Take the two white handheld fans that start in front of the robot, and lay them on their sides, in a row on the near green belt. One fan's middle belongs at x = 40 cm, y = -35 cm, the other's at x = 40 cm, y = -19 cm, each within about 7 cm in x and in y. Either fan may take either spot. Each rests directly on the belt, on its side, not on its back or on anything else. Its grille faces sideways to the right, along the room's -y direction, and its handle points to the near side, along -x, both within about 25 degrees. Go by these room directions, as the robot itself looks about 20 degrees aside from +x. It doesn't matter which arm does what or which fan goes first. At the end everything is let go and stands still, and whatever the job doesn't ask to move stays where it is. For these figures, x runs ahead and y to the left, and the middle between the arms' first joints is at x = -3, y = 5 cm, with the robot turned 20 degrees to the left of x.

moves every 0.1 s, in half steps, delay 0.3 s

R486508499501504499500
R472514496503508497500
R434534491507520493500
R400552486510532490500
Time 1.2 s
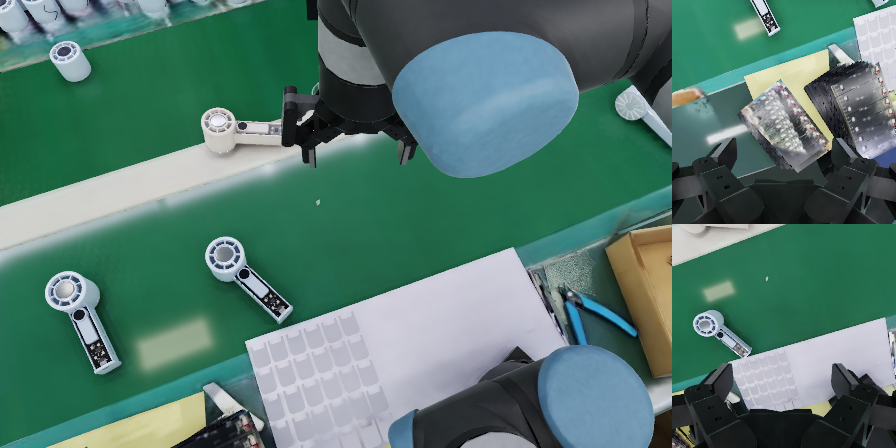C565 R506615323499600501600501502085 L423616244502600500600498501085

R369570483516548485500
R347582479519560479500
R337586477522570477500
R332586476526576475500
R335584476528580474500
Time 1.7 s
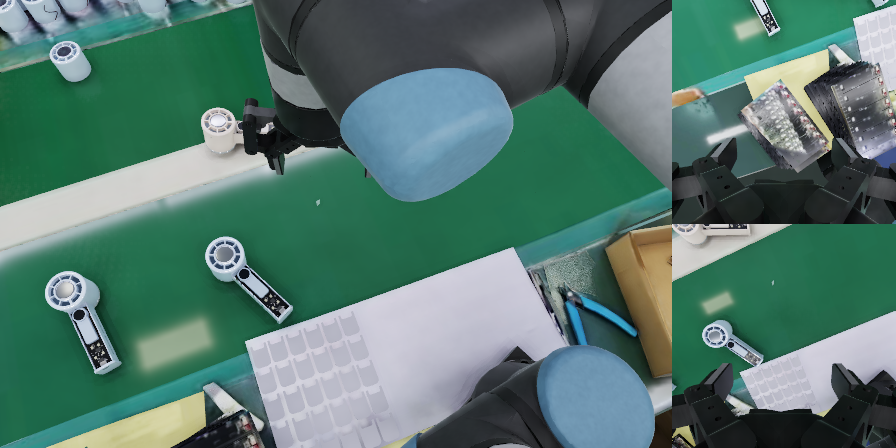C565 R493621322504600506599497487085 L423616244502600500600498501085

R338582476529582473500
R344578476531584471500
R345576477531584471500
R347576476531586471500
R349576476531586471500
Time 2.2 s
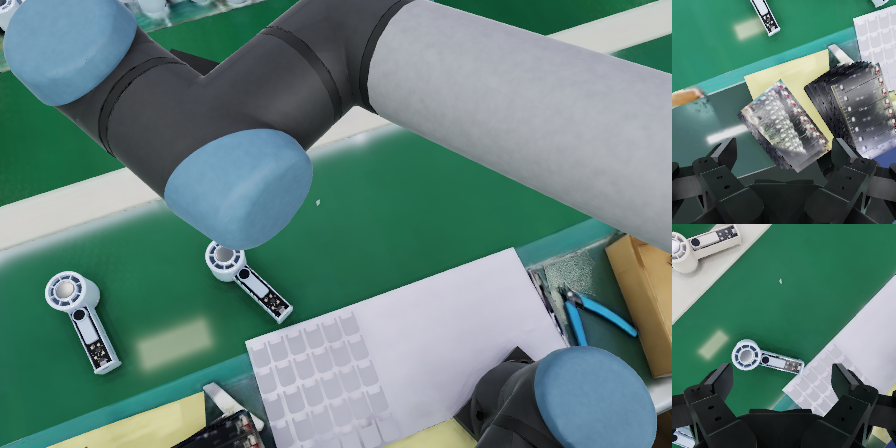C565 R468633319522597513584488448085 L423616244502600500600498501085

R349576476531586471500
R349576476532586470500
R348578475532586470500
R345580475529584470500
R341584473529582470500
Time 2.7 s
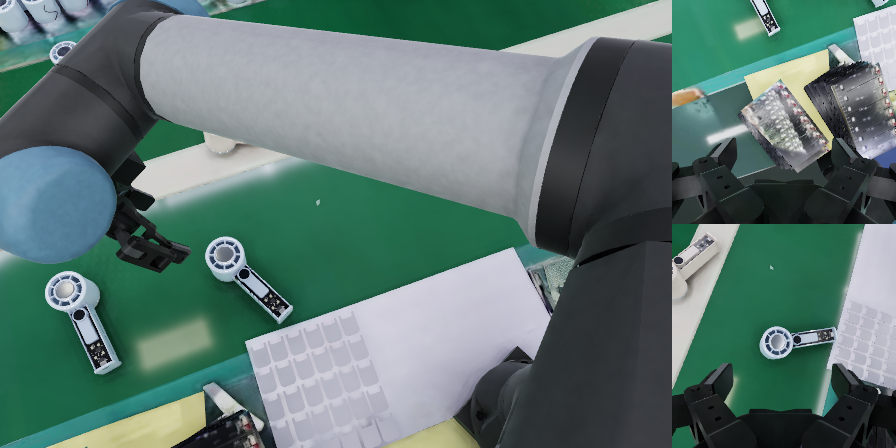C565 R445644316542590513551489415085 L423616244502600500600498501085

R335588473528582471500
R337592471525574474500
R340594472524568475500
R359590475519554479500
R378584477515542484500
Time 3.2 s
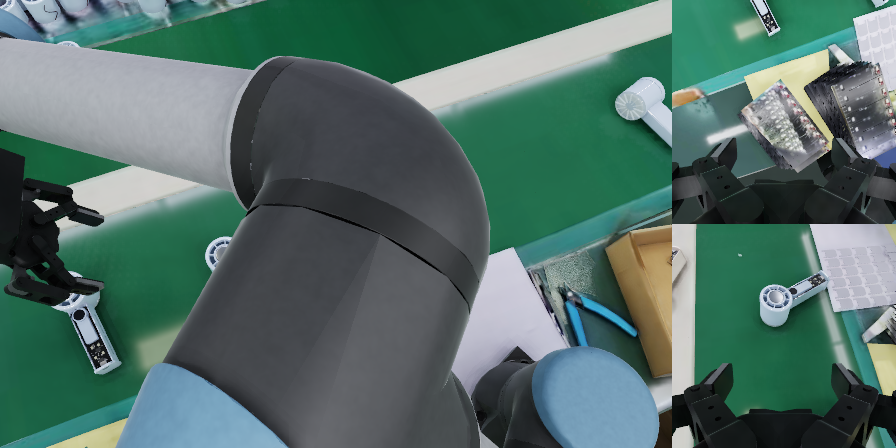C565 R421656313558581504509499400085 L423616244502600500600498501085

R409570481509528489500
R434556485507518493500
R459540489504510496500
R478526491
R489516494
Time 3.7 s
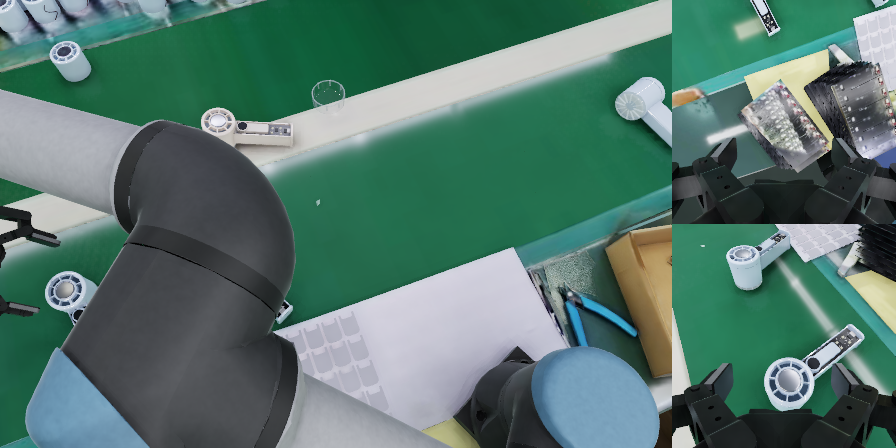C565 R402667310565576496485508401085 L423616244502600500600498501085

R496510496
R499506496
R500506497
R502504496
R500504497
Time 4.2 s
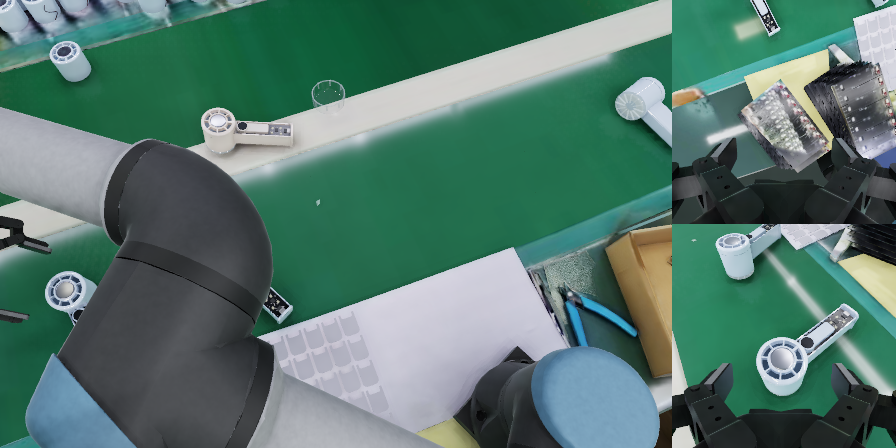C565 R399670310565576495483509402085 L423616244502600500600498501085

hold
hold
hold
hold
hold
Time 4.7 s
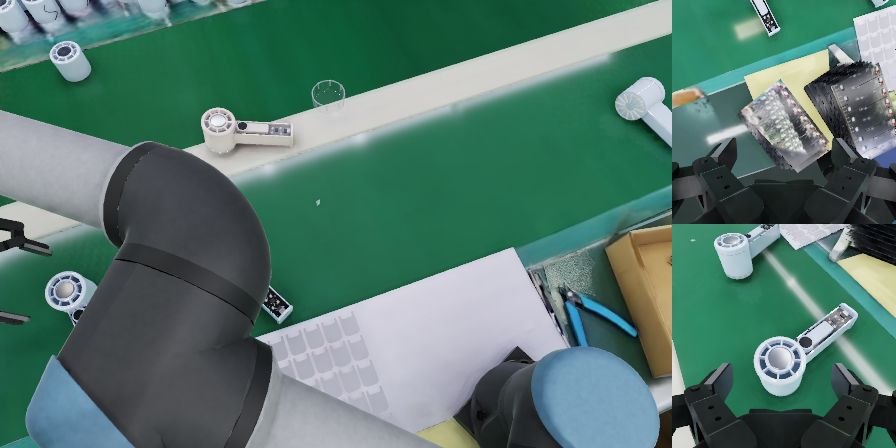C565 R399671309566575495483509402085 L423616244502600500600498501085

R506510503
R513522505
R521538505
R530546505
R528540507
R528532507
R520520506
R514508506
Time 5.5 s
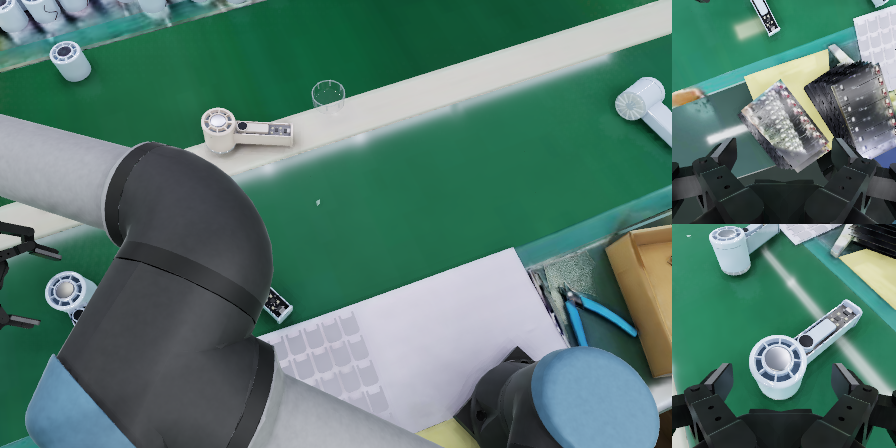C565 R401677309566575495483509402085 L423616244502600500600498501085

R508500506
R504496507
R503494506499500501460
R501494507499500501460
R501494507499500501460
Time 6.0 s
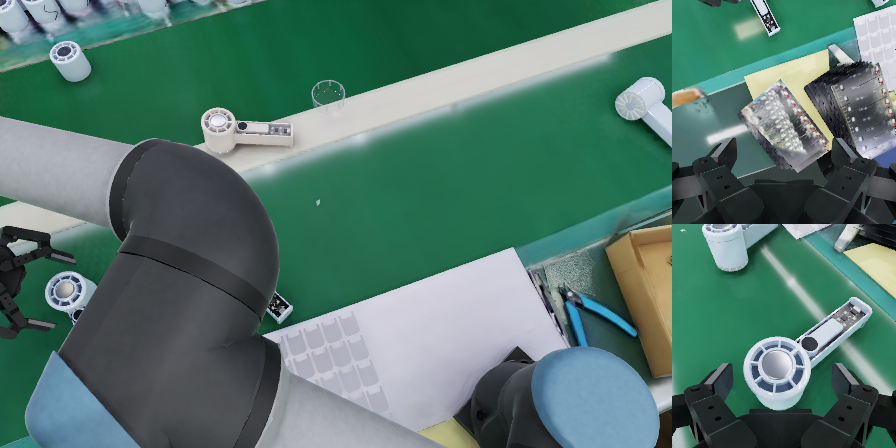C565 R403679309566575495483509402085 L423616244502600500600498501085

R501494504500500500460
R500496503500500500460
R500498500500500500460
R500500500500500500460
R500500500500500500460
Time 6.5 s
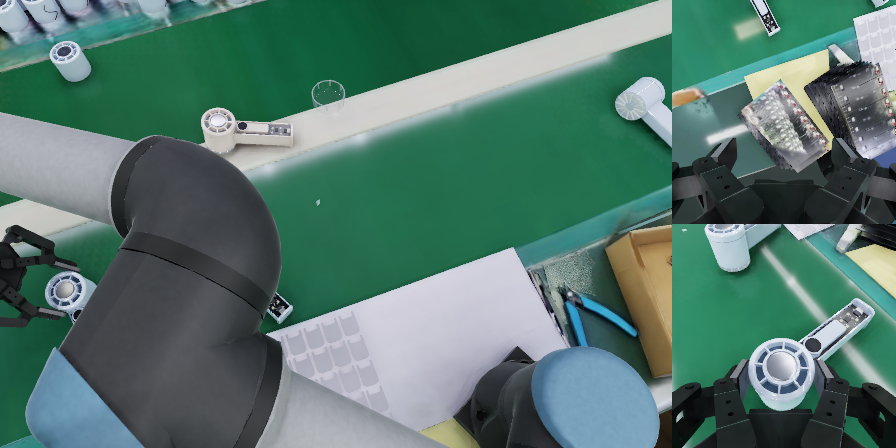C565 R404679310566575495483508402053 L423616244502600500600498501085

R499500499500500500460
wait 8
R503486500
R506470500
R535434511498500504490
R561400522497500508490
R606386541489498521490
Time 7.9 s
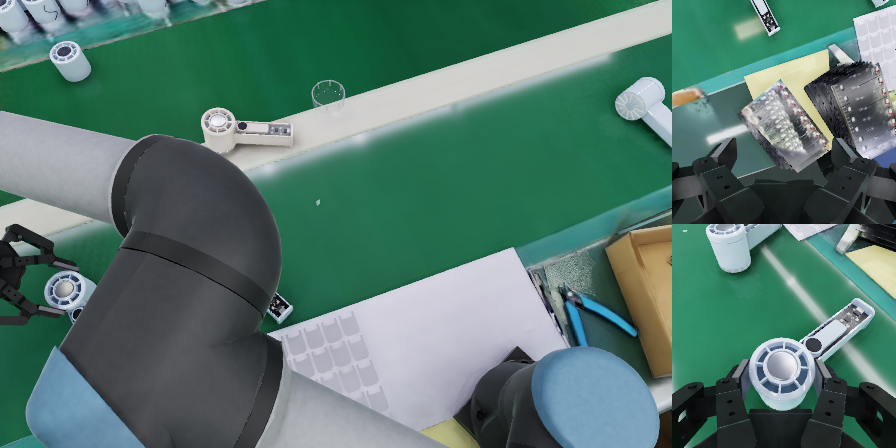C565 R404678310566575495483508402053 L423616244502600500600498501085

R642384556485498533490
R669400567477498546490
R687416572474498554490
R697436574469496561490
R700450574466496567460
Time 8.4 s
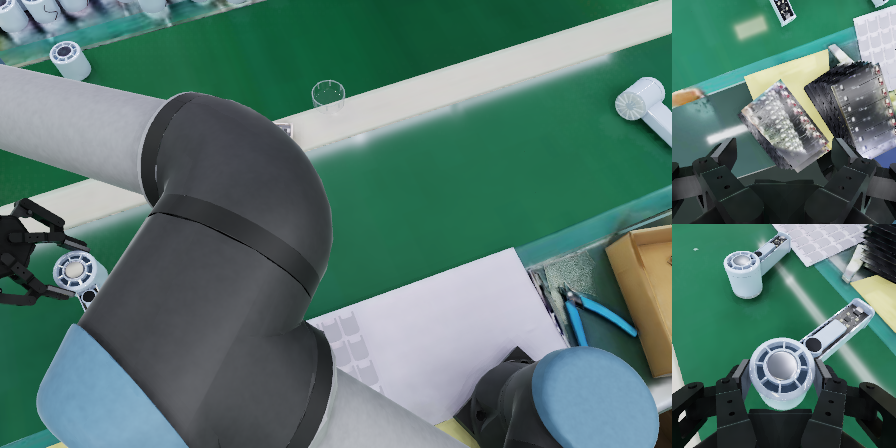C565 R416663315559581491483502402052 L423616244502600500600498501085

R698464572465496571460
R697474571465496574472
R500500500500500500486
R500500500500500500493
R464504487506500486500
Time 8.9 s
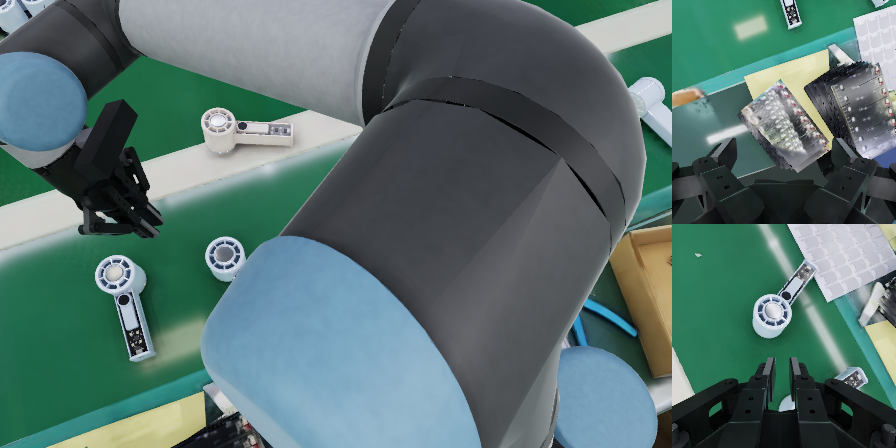C565 R445655326530592476487479403007 L423616244502600500600498501085

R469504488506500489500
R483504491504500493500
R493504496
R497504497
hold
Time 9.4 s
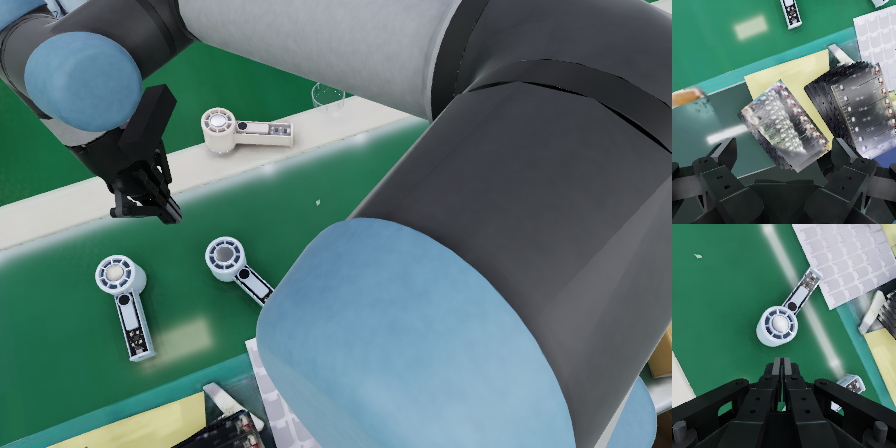C565 R445654327529593476487479403001 L423616244502600500600498501085

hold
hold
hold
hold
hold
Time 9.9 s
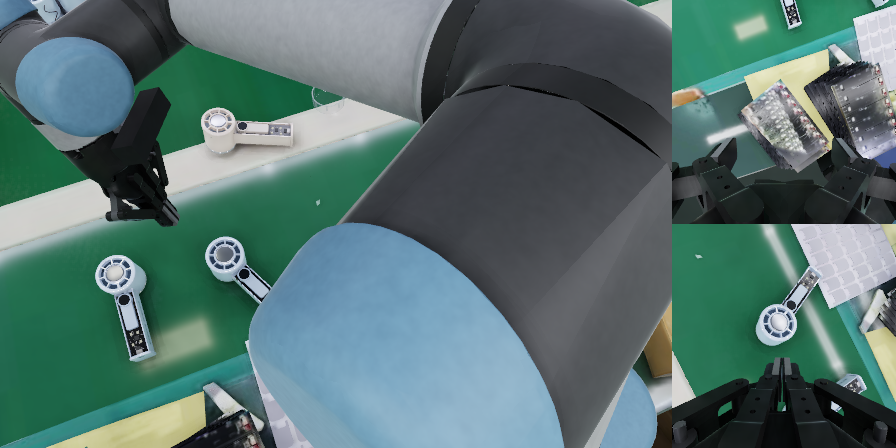C565 R445655326530592477487480403001 L423616244502600500600498501085

R492502497500500497514
R482504495502502496500
R457512486505506487540
R434518476509510478540
R413526469515514467540
R399534462520518457540
R394542459523520451540
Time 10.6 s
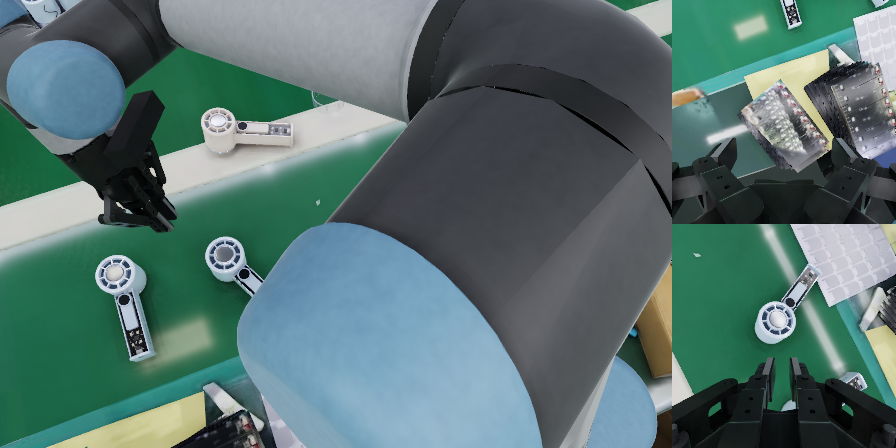C565 R442656325532592477485481403016 L423616244502600500600498501085

R390550458526522446540
R395556458525522447531
R401560461523520451528
R416560466520516460515
R430558472515514467500
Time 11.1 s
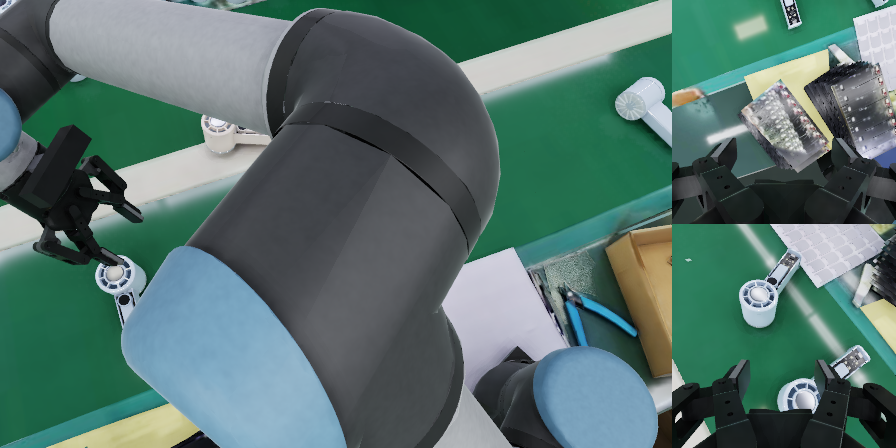C565 R427661320552584482473496404070 L423616244502600500600498501085

R450548478509508478500
R464538485506506486500
R478526491503502492500
R487516495
R494508497
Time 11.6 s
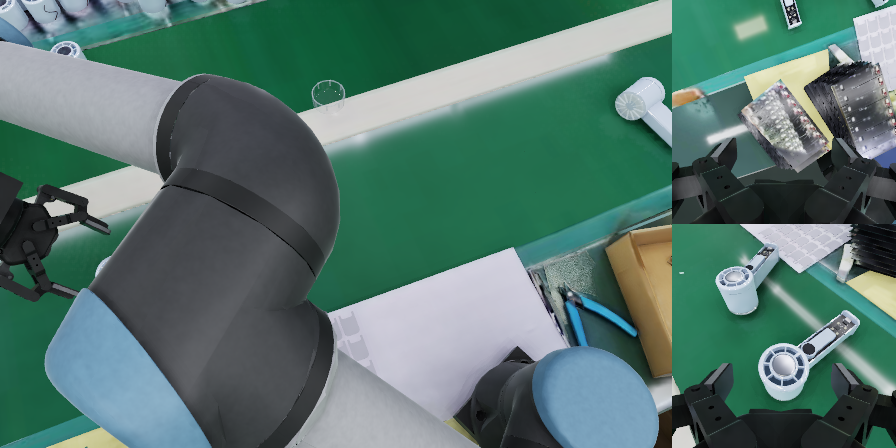C565 R416670316565575485466510406085 L423616244502600500600498501085

R497504500
hold
hold
hold
hold
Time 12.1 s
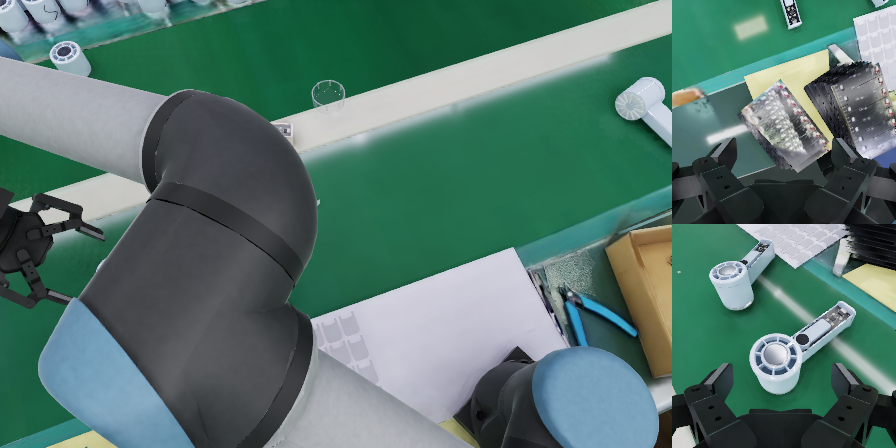C565 R414672315566573485466511407085 L423616244502600500600498501085

hold
R510510502498502504500
R518520505497502506500
R530532505498502507500
R538538506497502508500
R537534504498502507500
R531528501
R521518502
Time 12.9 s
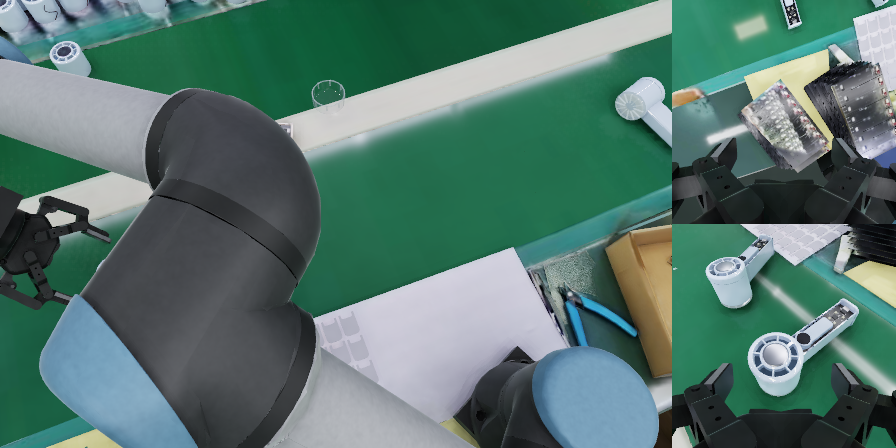C565 R416675315565574484466510407085 L423616244502600500600498501085

R513508502
R508502503
R506498503
R503496503500500500460
R503494503500500500460
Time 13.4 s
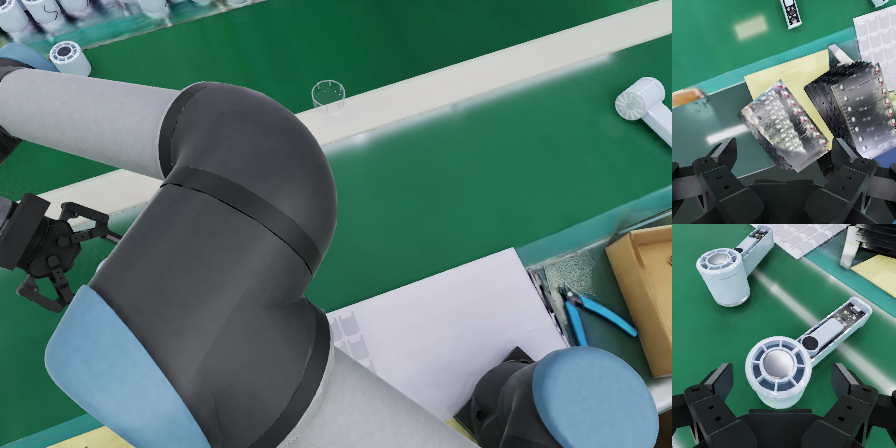C565 R420679315564575483465509407085 L423616244502600500600498501085

R500496503500500500460
R500496503
R501498501500500500460
R500498500500500500460
R500500500500500500460
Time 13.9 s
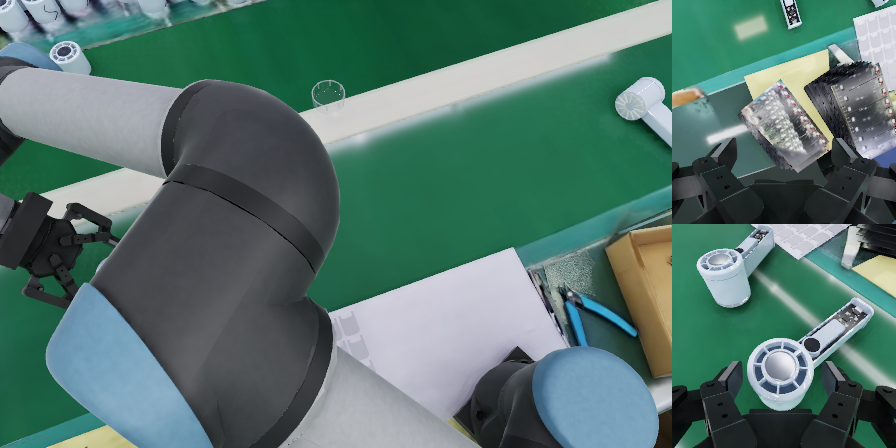C565 R420679315564575483465509407054 L423616244502600500600498501085

R500500500500500500460
R500500500500500500460
hold
hold
hold
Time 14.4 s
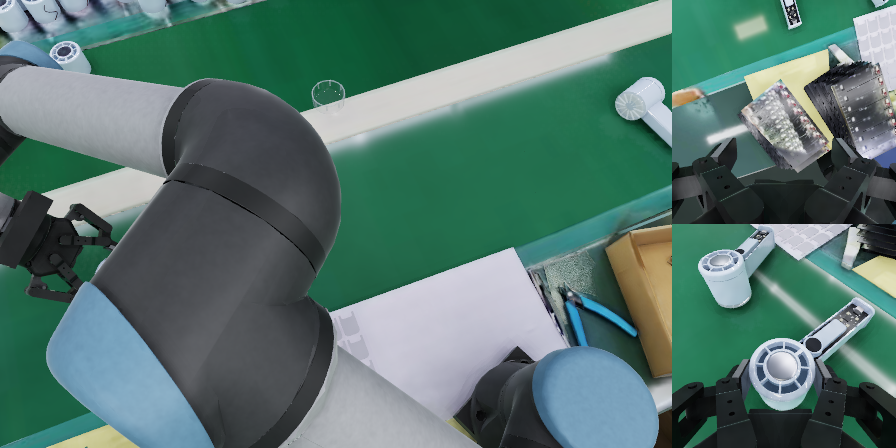C565 R420679315564575483465509407053 L423616244502600500600498501085

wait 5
R500484500
R503466500
R526426511497500506490
R549390520495498513490
R591372536489496526490
R627368548484494539490
R658384558478492553490
R676402566475490564490
R686426568472490573490
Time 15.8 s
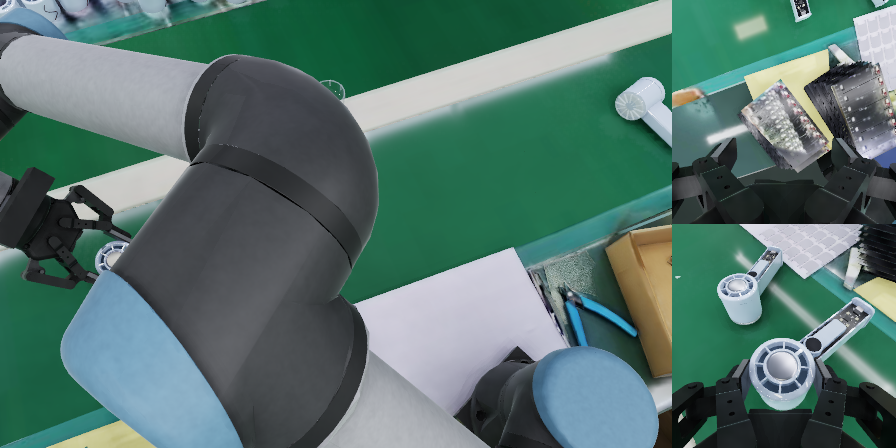C565 R427665319558579482465504406053 L423616244502600500600498501085

R690444569470488577490
R691462568469488581490
R691474568469488584490
R689486568469488584490
R687496569469488587490
